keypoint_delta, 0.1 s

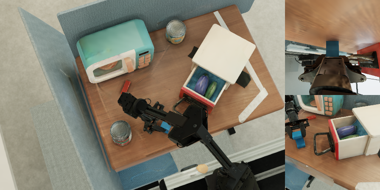R 67 1222 276, 75 57 -34, 42 0 91, 29. Camera 1266, 0 96 29, 100 0 0

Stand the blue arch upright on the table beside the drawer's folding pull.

R502492500508506527484505474
